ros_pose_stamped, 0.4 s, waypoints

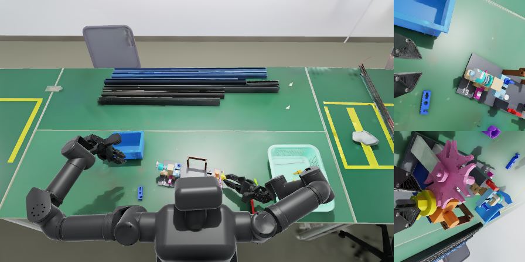R 343 -168 100, 51 79 -35, 70 -14 70, 24. L 390 400 233, 10 -41 -91, -97 -26 1, 22. Camera -161 -12 1384, 54 1 -84, 1 -100 -1
right_pose: {position: {x: 0.3435, y: -0.1677, z: 0.1003}, orientation: {x: -0.495, y: -0.656, z: -0.568, w: 0.042}}
right_gripper: {position: 0.0238}
left_pose: {position: {x: 0.3895, y: 0.3996, z: 0.2333}, orientation: {x: 0.776, y: -0.594, z: 0.167, w: 0.135}}
left_gripper: {position: 0.0223}

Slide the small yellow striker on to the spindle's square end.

right_pose: {position: {x: 0.3440, y: -0.1652, z: 0.1001}, orientation: {x: -0.495, y: -0.656, z: -0.568, w: 0.043}}
right_gripper: {position: 0.0000}
left_pose: {position: {x: 0.3895, y: 0.3997, z: 0.2331}, orientation: {x: 0.776, y: -0.594, z: 0.167, w: 0.136}}
left_gripper: {position: 0.0230}
